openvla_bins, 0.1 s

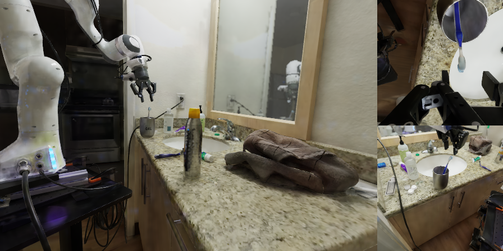R -219 -135 980, 24 97 -7, 81 -16 57, 49. Camera 219, 4 -99 -14

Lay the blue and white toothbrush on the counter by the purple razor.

129 134 127 128 128 128 142
